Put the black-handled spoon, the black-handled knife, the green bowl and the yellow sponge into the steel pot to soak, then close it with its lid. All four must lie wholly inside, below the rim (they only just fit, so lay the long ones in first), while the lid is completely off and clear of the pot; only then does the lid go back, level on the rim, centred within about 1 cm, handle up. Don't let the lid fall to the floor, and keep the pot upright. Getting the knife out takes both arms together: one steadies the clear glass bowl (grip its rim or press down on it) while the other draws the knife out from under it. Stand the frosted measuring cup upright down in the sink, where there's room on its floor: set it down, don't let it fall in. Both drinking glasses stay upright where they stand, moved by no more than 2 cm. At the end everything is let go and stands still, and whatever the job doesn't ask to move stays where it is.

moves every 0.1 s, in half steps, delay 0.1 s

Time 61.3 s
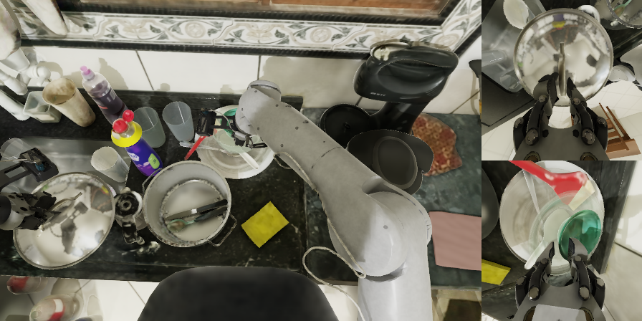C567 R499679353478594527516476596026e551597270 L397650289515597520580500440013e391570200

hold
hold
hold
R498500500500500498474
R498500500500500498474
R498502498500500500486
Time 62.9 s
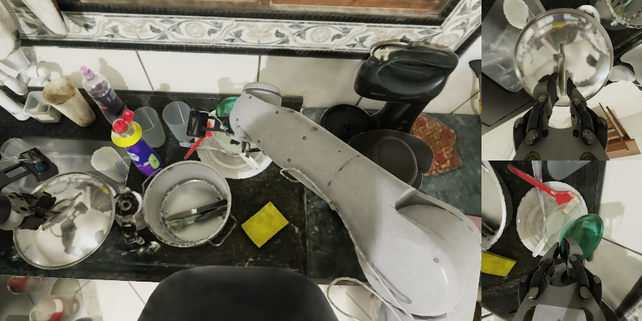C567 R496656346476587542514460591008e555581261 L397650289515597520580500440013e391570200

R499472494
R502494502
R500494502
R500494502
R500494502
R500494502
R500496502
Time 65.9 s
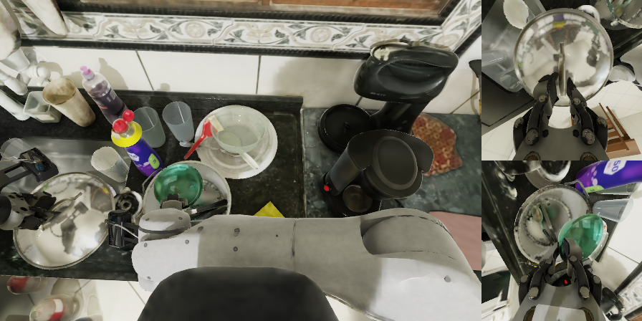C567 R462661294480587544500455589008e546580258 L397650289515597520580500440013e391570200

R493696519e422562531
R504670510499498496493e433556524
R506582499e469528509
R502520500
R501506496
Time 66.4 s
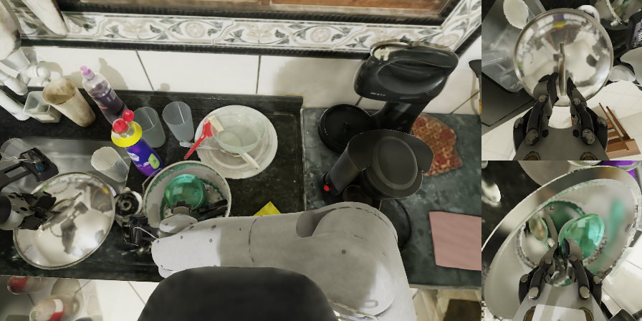C567 R460689298480587545500454589008e536588261 L397650289515597520580500440013e391570200

R503506495
R503506495
R503506495
R503504495
R501504496
R501504496
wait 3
R502500498500500498540
R500498500500500498540
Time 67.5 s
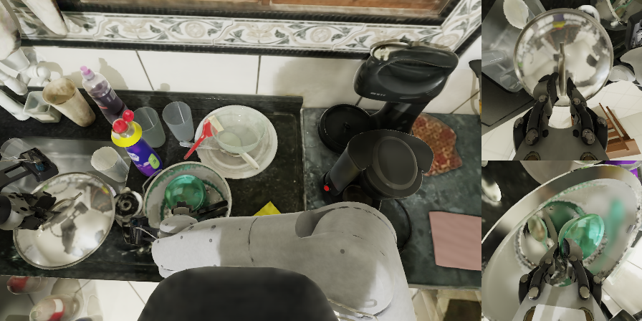C567 R461690296481588543499456590017e537588262 L397650289515597520580500440013e391570200

R497492505500500502540
R497488507502500502540e519514517
R517450503499498504540e557492513
R534414496491496508540
R563398512488494510529
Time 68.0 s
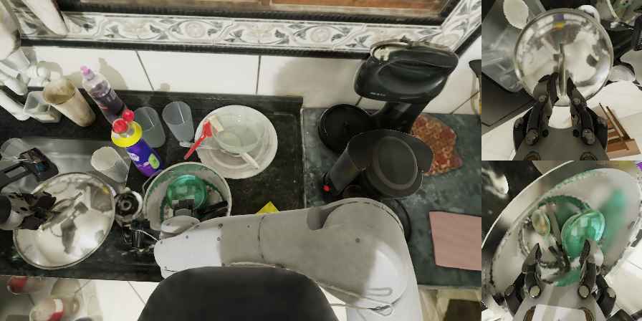C567 R465684294480590539496459591093e547588263 L397650289515597520580500440013e391570200

R582408518484490513515
R595414522482490515500
R595414522482492515500
R595414520484492513500
R596416516484492513500
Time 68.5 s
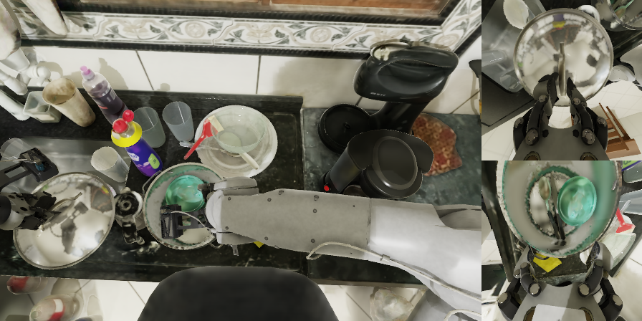C567 R487665295468593518487477596108e577582257 L397650289515597520580500440013e391570200

R594416506486486511500
R593416500490480510500
R590414495491480510500
R590416491491480508500
R553444503499490506500
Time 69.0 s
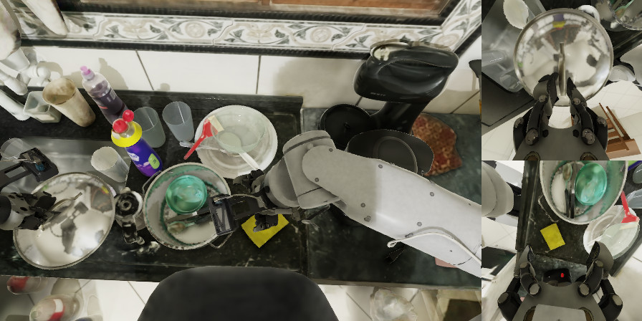C567 R510646290462592496467490594108e597585248 L397650289515597520580500440013e391570200

R518476513
R503492508
R501492506
R501492506
R501492506
R501492506
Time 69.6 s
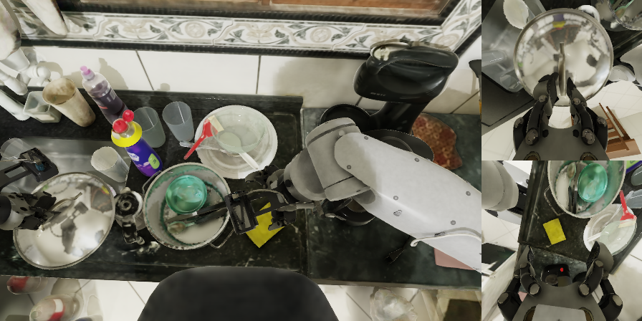C567 R513644291460592497467489594108e601585245 L397650289515597520580500440013e391570200

R501494504
hold
hold
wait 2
R498502500e496498501
R494508503e494496503
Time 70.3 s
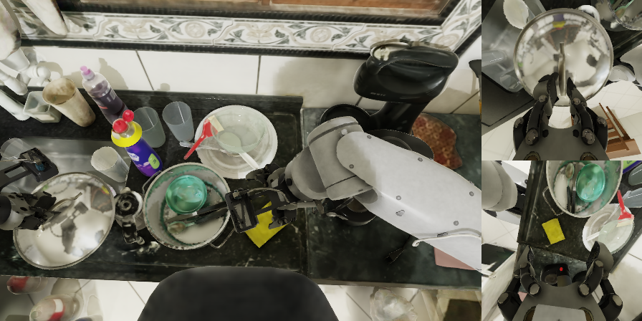C567 R512643292459591498468488594108e600585245 L397650289515597520580500440013e391570200

R491516508e489494506
R488526510498502500500e483494509
R484534513e482492511
R482540515498500502500e476492512
R480548516e472490515
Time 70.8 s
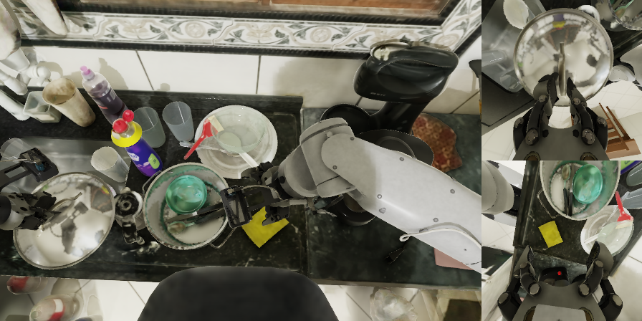C567 R508649295457590498468487594108e597583247 L397650289515597520580500440013e391570200

R485554517498500500500e468490516
R484558515498498500500e466490516
R488562514498498502500e464490516
R492564514498496500500e460490517
R498564511498492498500e458490517
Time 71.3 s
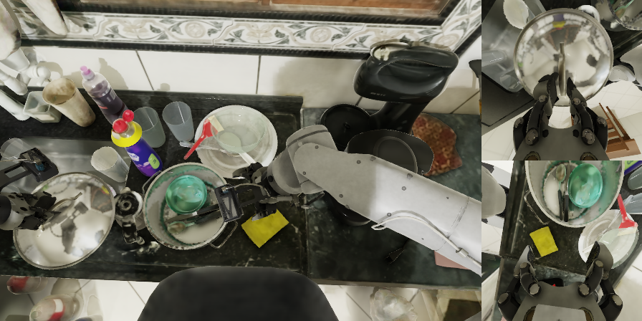C567 R504662300454589498467486593108e589581251 L397650289515597520580500440013e391570200

R499564506500490500500e456490518
R506566501498490500500e458492515
R513562494496488499500e456492514
R517558491495486497500e456494514
R522556488495486497500e456496514
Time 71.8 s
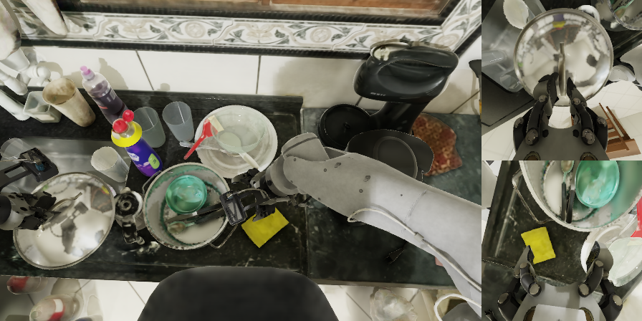C567 R505676300453588492457486589108e578578254 L397650289515597520580500440013e391570200

R526552483493484497500e457496511
R531546477491484495500e457498511
R532540476491486495500e461498509
R534534474491486495500e465498506
R534528474489486494500e466500506
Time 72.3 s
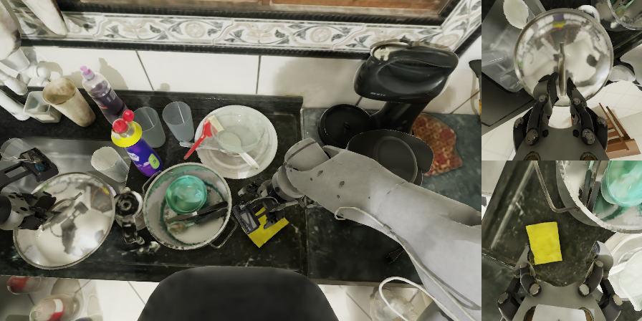C567 R512685295456587480445492583108e569577256 L397650289515597520580500440013e391570200

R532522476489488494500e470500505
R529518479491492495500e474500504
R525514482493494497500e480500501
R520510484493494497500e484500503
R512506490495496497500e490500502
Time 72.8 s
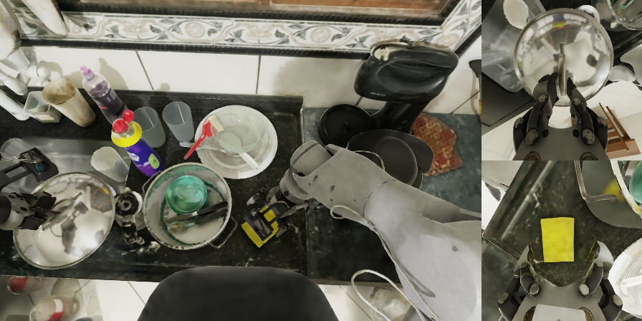C567 R518688290460587470438499578108e564578257 L397650289515597520580500440013e391570200

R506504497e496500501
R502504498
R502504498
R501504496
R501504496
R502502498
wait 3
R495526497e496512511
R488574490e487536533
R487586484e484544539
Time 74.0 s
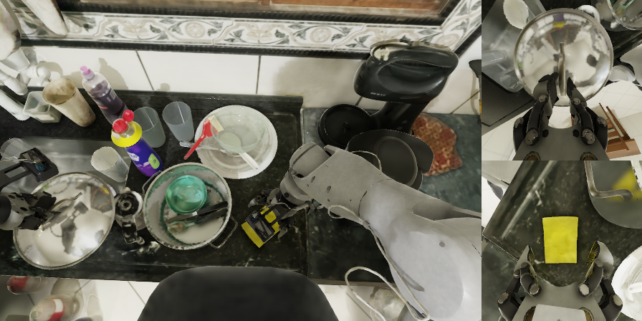C567 R518695290461587470438499578108e562579259 L397650289515597520580500440013e391570200

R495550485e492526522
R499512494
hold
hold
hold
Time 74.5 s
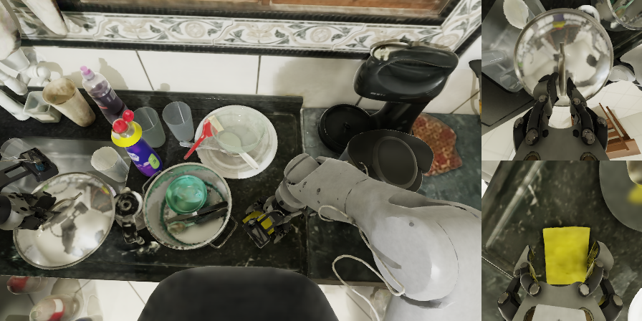C567 R517701287461587468437500578108e560584263 L397650289515597520580500440013e391570200

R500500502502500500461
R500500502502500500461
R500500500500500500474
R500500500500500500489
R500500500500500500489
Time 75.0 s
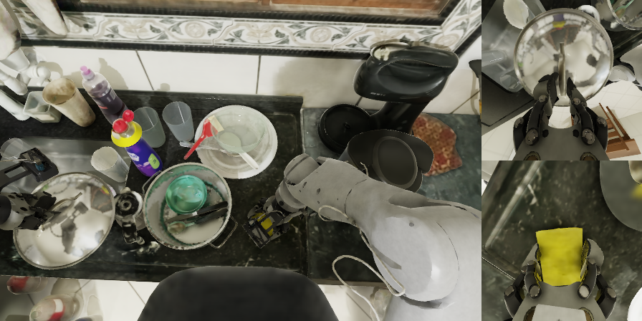C567 R517701288461587469437500578081e561582261 L397650289515597520580500440013e391570200

R500500500500500500489
R508464499
R518428497
R519408503
R515408504505500503490
R507406503509500505490
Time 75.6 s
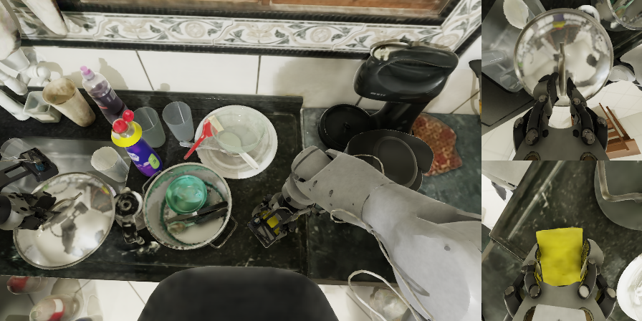C567 R521686286462587468437500578081e563575254 L397650289515597520580500440013e391570200

R501406504509500505490e493450436
R499406504509500505490e483454436
R503410506510500500490
R501444504506500501490
R498480502
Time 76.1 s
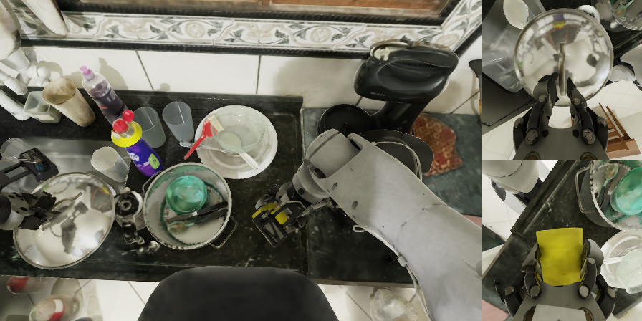C567 R520665287459587474437494578080e563566241 L397650289515597520580500440013e391570200

hold
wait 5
R497500505e500500500
R486500513504502501490e496502503
R470504525511504502490e495504507
R453506536513506506490e492506512
